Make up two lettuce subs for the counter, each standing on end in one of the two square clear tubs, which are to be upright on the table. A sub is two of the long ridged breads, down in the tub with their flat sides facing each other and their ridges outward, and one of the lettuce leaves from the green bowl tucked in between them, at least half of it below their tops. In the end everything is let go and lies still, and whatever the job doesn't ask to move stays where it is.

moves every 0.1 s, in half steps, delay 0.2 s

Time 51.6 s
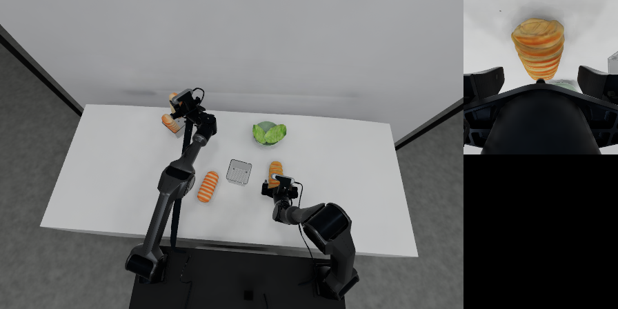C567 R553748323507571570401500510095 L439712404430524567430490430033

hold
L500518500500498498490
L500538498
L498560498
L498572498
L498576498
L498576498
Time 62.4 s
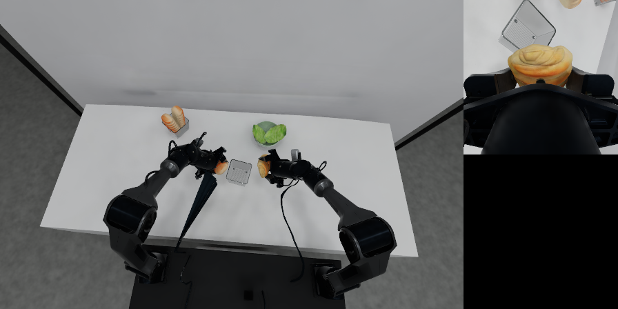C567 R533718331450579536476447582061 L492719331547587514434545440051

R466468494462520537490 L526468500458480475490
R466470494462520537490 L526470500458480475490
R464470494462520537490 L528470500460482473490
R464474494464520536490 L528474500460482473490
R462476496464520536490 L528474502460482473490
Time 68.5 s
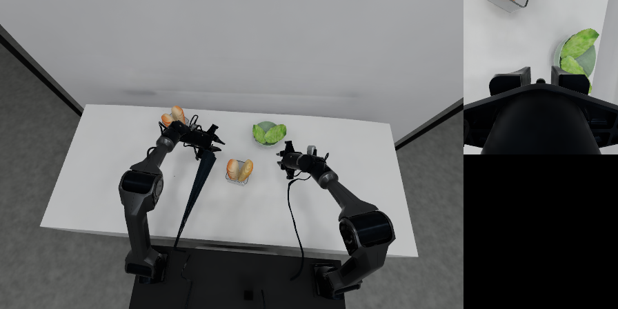C567 R551723342473585546489450586025 L491724355567573512453554430025

R525512546540478467500 L537508544543510509500
R523514547538476469500 L539512542541510509500
R523512547538470473500 L541512541543508511500
R525512548540468475500 L541512541543508511500
R527512550539464477500 L543512541541508513500
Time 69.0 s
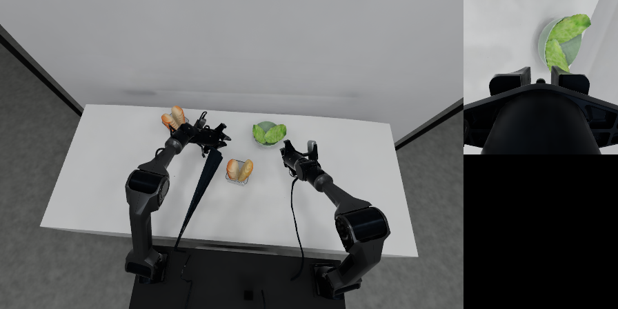C567 R557726350484577562467437570025 L498726362565572526445567450025

R525510550537460484500 L545516539541508513500
R523510549535458488500 L549516539541508513500
R519510547533454490500 L551510543543508513500
R515510547532454492500 L555508545543508513500
R513506549532452492500 L557508544541508515500
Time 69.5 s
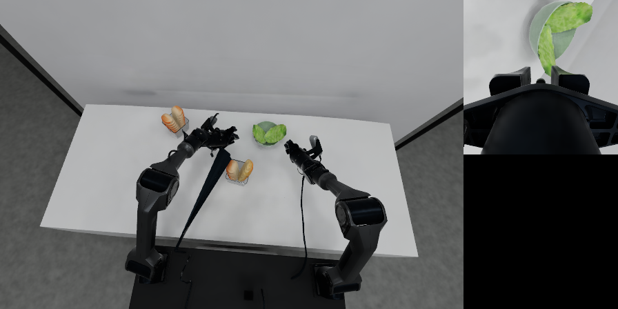C567 R565732359476563574442430541025 L507732368562568539436573475025

R507504550532454494500 L559510544539508516500
R503502546528458496500 L555510541535506514500
R498500538524464496500 L546508537531504512500
R494494524516476499500 L528500528521502509500
R487494523512482501500 L520496525514500505500
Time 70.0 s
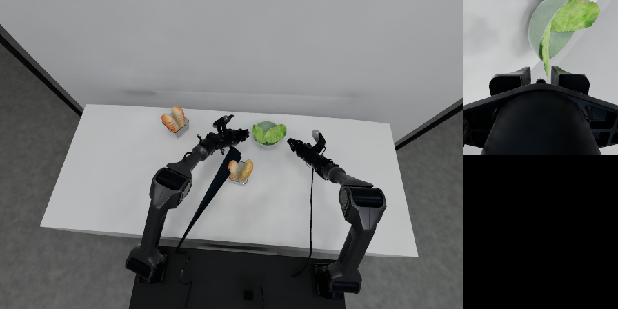C567 R569736368460553575432428515025 L517736374559564549429571494025

R483496523510486501500 L518494525512498503500
R484498525510488501500 L518496523510498503500
R485498521508488501500 L517498519510498503500
R485496519508490501500 L517498517508500503500
R485494517508490501500 L515496517508500503500
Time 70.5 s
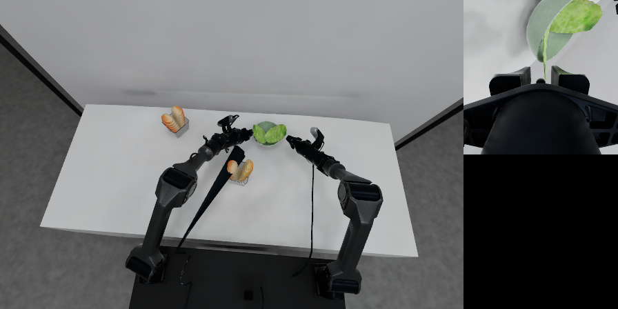C567 R568738372454550574431428506025 L521738378558562552428569498025

R487494517508490501500 L515494519508498503500
R487494517508490501500 L515494517508498503500
R487492513506490502500 L511492513508498501500
R488490507506492502500 L509488511506498502500
R490488505504494502500 L507486512506498502500
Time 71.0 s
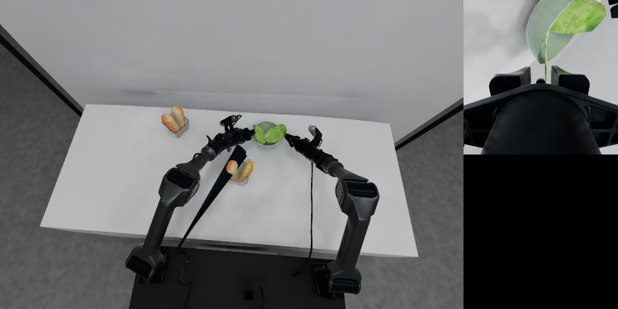C567 R567740375452548573431428502025 L523741379558562553427568500025

R492486503506494502500 L507484510506498500500
R492486503506494502500 L507486510508500501500
R492488503506494502500 L507486508508500501500
R494490502504496500500 L505488508
R498494502 L502490506
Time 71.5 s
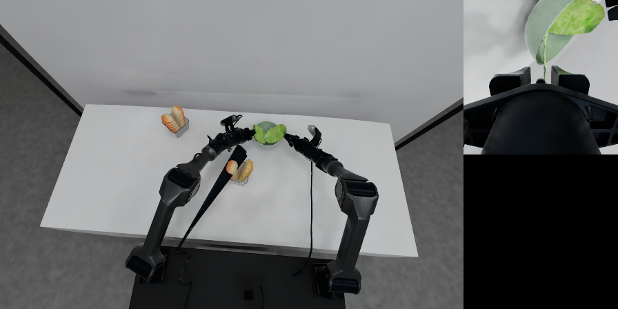C567 R566740376450548573431428500025 L523740380558562553427568500025

L500492504
L500496502
hold
hold
R495502508 L506502506
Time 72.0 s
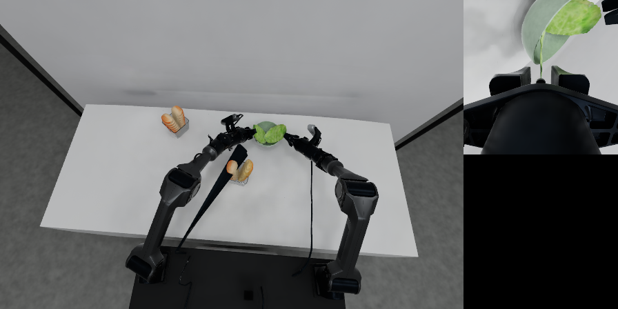C567 R566739376449547572431428498025 L524739380557561555426568502025

R489504517 L513508511
R483510523498500502500 L519516517
R480518525 L521526517498500502500
R477522522494502500500 L519530513
R479524517494502498500 L517528509
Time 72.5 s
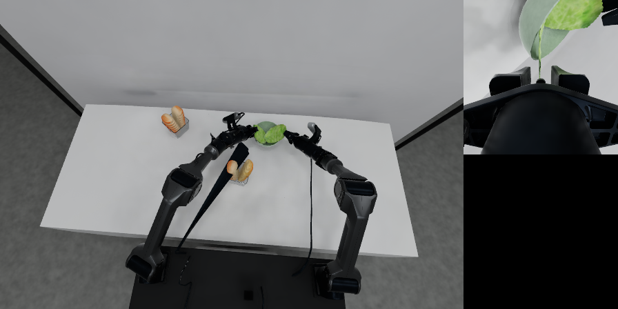C567 R565739379449545573431427497025 L526739383557560556427568503025

R483522513494502498500 L514524505
R487518511 L512518501
R492514507494502500476 L506514500496502502475
R494512502496502500476 L504512496496502502475
R494510500496502500489 L502512496496502502490
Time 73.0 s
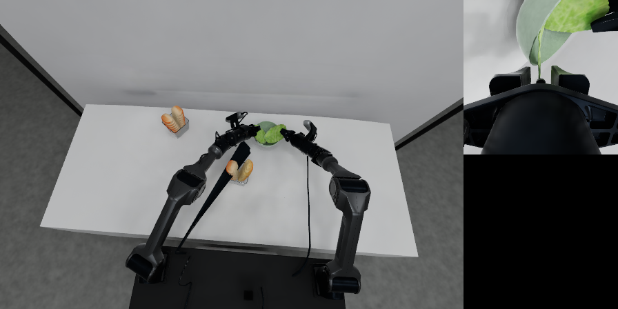C567 R562741383449546573431427497011 L529743386556560557426567502011

R496510498 L502510494
R500486498 L496480494
R504464498 L492452495
R512430499 L484408495
R516404499 L474374498
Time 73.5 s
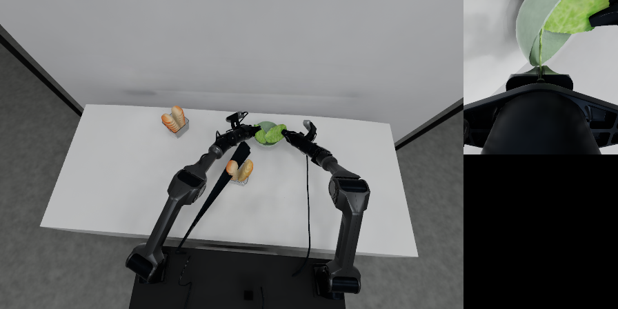C567 R562741383449546572432427498000 L529742386556561556426567502001

R520390497498502496500 L454362503498494504500
R526388494499502492500 L436366506497488508500
R509412483501506486500 L420402507497482514500
R490434475501510482500 L410434510497478518500
R474448468503512482500 L405456512497478522500
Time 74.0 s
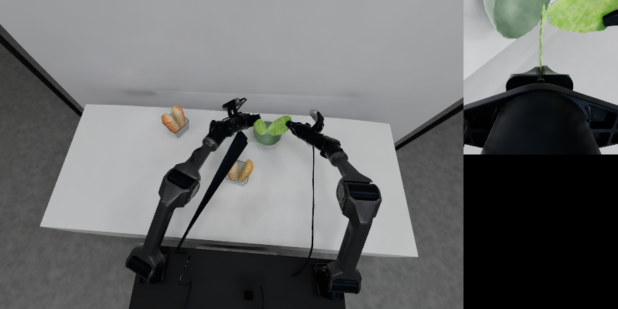C567 R564719383449547572430429496000 L523716387553563557423564500001

R470468474501508486500 L424482509495482518500
R464472468501508486500 L422488507495480520500
R460470465501512484500 L416484507495478520500
R457466457503516480500 L406478506498474524500
R470474470503512486500 L426482505497480518500
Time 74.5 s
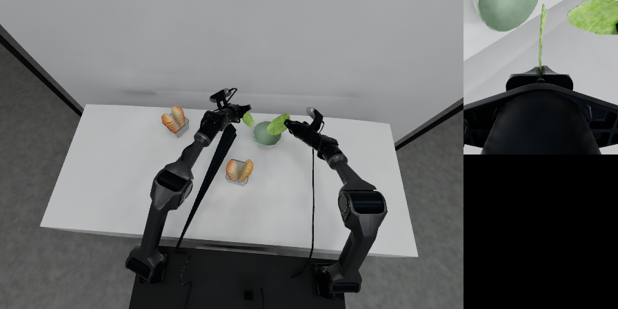C567 R558711377456550575423436497000 L510708389538568563417555492001

R466476466501510484500 L422482507499478518500
R463476460501512484500 L414482508499476520500
R461474454501516480500 L404480508499474522500
R451470449501514478500 L396476507502472524500
R448472447499514478500 L392476507502470526500
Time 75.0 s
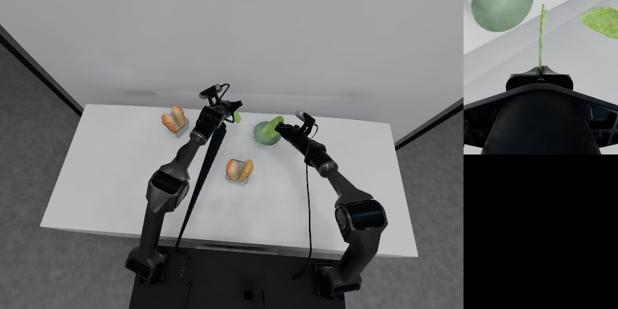C567 R550705371467553578416446501000 L497703391521571567412544481001

R453474449499514478500 L398480505502470524500
R452476445499514478500 L398480505502468524500
R454476443496516476500 L396478505502468526500
R458478447497516478500 L400478504504470524500
R456474445495516478500 L398474505506468524500
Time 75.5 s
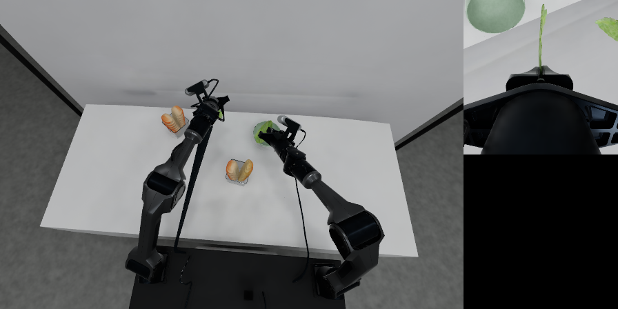C567 R537699361481556580409460506000 L480699392497571570410529467001

R454468445497514478500 L396472505506466524500
R461470448497514478500 L402472504506468524500
R456472443495514478500 L400474504506468524500
R454474441492514476500 L398484503506468526500
R458484445492514476500 L404492502506470524500
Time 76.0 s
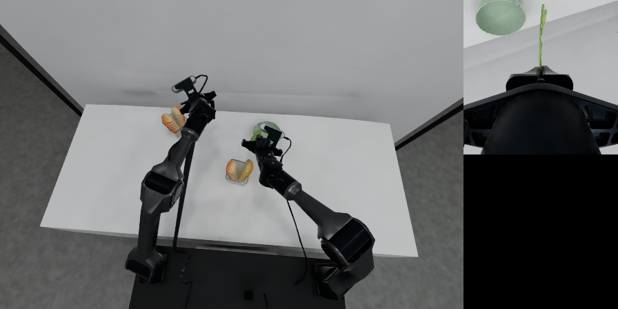C567 R526694350495560580404474514000 L463693393474566570414517452001

R458498443490512475500 L406496500506468524500
R464506444490512475500 L412498500506470524500
R469508448490512477500 L420500499503472522500
R475508456491510481500 L430500499503476518500
R486514467493508486500 L444508498503480514500
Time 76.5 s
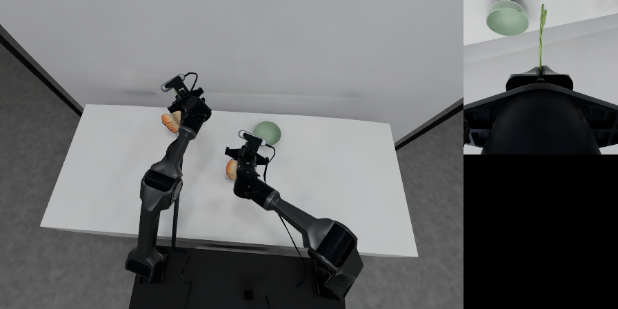C567 R515691340510562578403489521000 L448691394453557567421507439001

R494520476495506490500 L454516497503484510500
R501524486495506492500 L462520498503486508500
R501522488498506494500 L466524496501488508500
R501520490498506494500 L468526496499490508500
R501518490498506496500 L470526496499490508500
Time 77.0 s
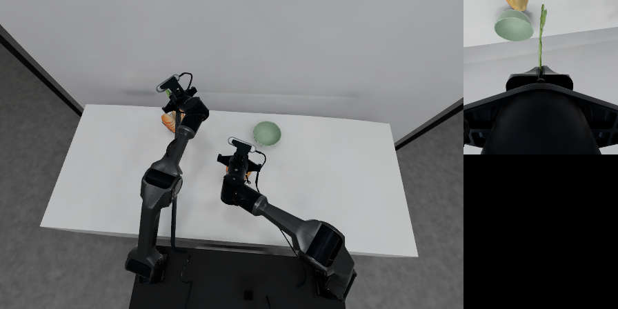C567 R512693335516564575403497523000 L441691394444552564426504433001

R501516490500506496500 L470526496501490508500
R501514490500506496500 L470524496500490506500
R501510492 L474518496498492506500
R504506494 L480514497498494504500
R506502496 L482510497498496504500
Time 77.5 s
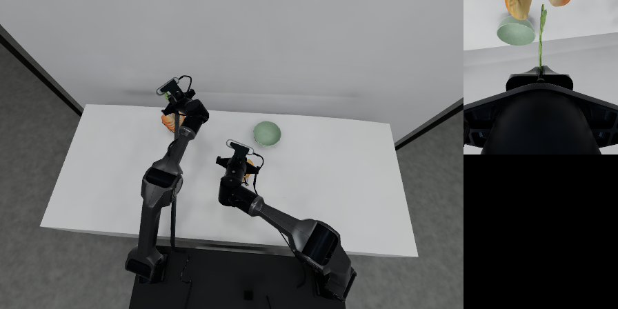C567 R511697334518565574403499524000 L439695394440550563429502430001

R506500496 L482508497498496504500
R506500496 L484508497498496504500
R506498496 L484508497500496504500
R506500498 L486508497
L490506497
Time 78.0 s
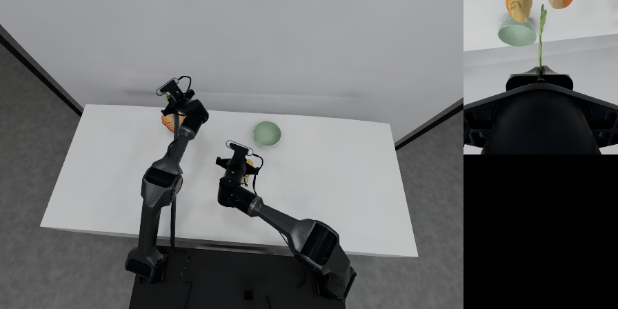C567 R511697334519565574403499525000 L438695394440550562429501430001

L496500498
hold
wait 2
R498520498498498498500 L500518500
R496540496498496498500 L502538502502500502500
R494568496 L502562504
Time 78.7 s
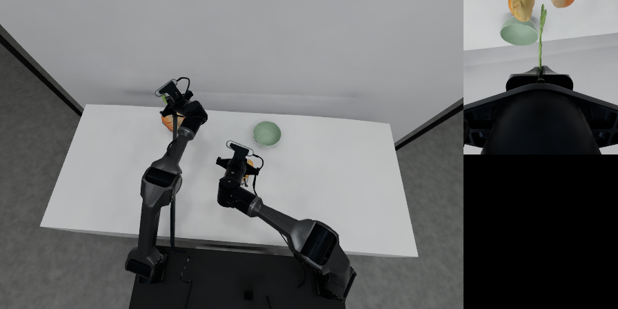C567 R511697333520564574404500526000 L436697394438549561430500429001

R492584499 L502578506
R488590501 L504588506
R490588503 L504588504
R492576503 L504578504
R492568503 L502570504
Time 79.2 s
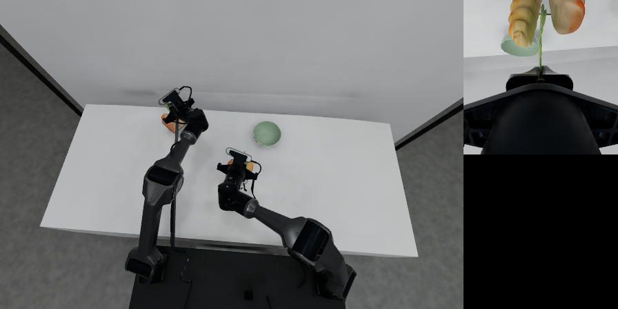C567 R512711333521564574403502526000 L436710394437548561430500428001

R492556501 L504556504
R494546500 L504546504
R494534498 L506534504
R494526498 L506528504
R494518498498496502514 L506522502500502498514
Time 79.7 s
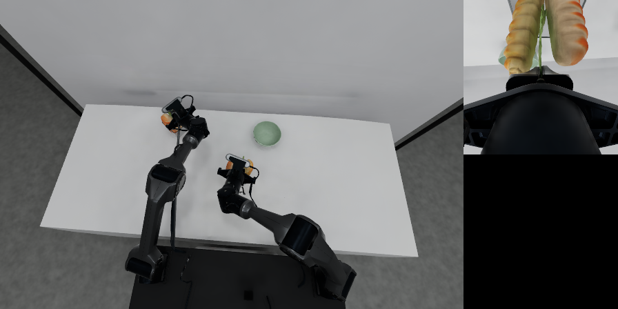C567 R511723333521564574403502526000 L435721394437547561430500428001

R494512498498496502513 L508516501500502498513
R496508498498498500509 L506512502500502498508
R496508498 L504508500
R496480494 L508480495
R493448490 L512452493
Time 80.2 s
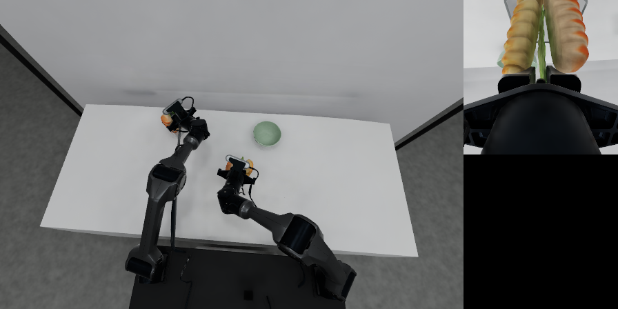C567 R511725333521564574403502525012 L436724394438548562430501429012

R508416467 L516422465
R524392444 L520398435
R538400431500500502540 L519402417500498500540
R545420427498502500540 L515418415500498500540
R535456450498502498533 L508452441500496500533
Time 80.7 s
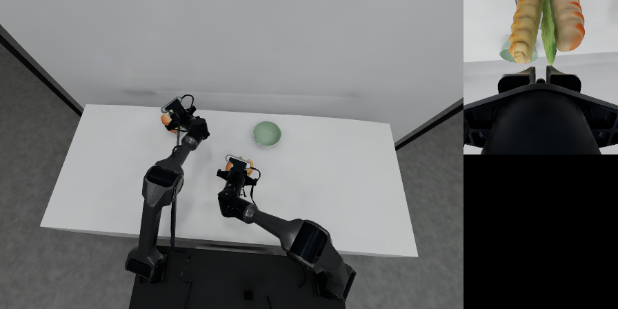C567 R512712328519564575403501524019 L437713388438548563429500430020

R520480473496502498514 L504476468500496500513
R511496489496502498505 L501492486
R508500493 L501496492
R508498495 L502494494
R508498495 L502494494
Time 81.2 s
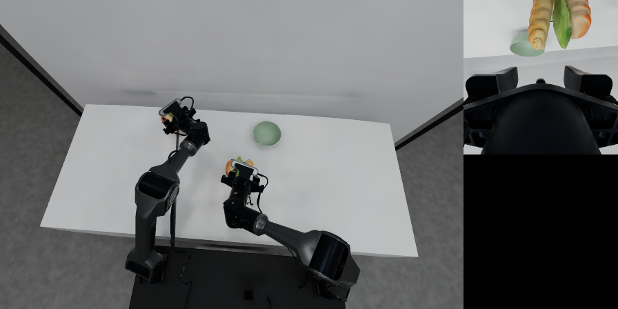C567 R515705321519564575403501524059 L439705380438547563429500430059

R506498498 L502494494
R504498498 L502494496
L502496498
hold
hold
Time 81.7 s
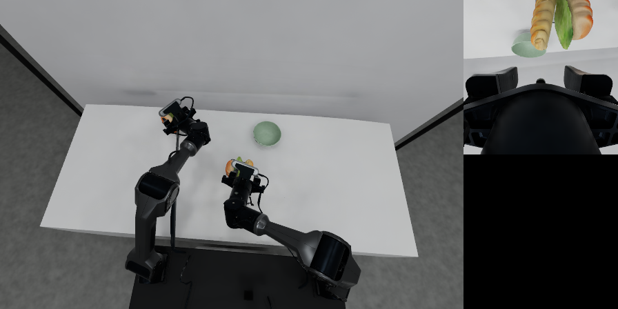C567 R516704320520564574403501525059 L439704380437547562430500429059

hold
hold
hold
hold
hold
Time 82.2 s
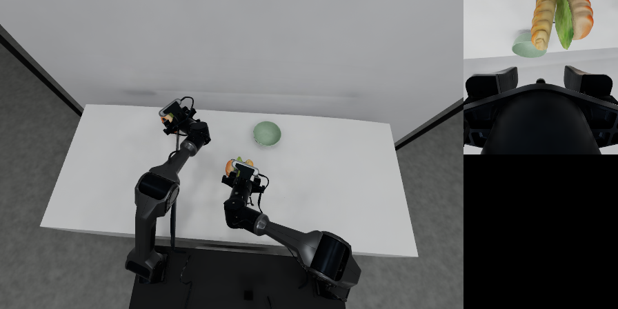C567 R516704320520565574403501525059 L439704380437547562430500429059

hold
hold
hold
hold
hold
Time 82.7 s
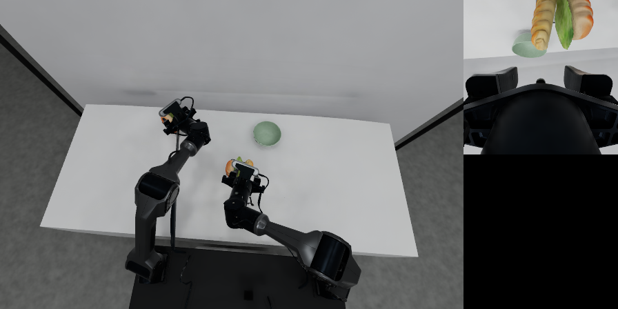C567 R516704320520565574403501525059 L439704380437547562430500429059

hold
hold
hold
hold
hold
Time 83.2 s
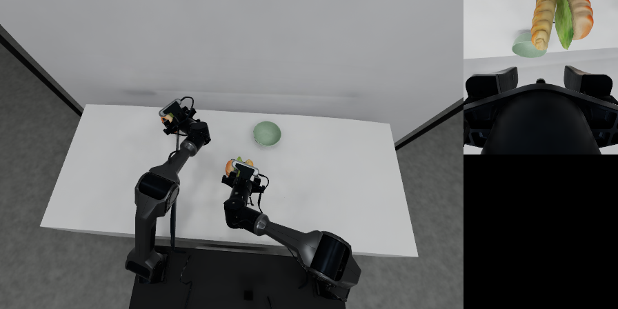C567 R516704320520565574403501525059 L439704380437547562430500429059

done
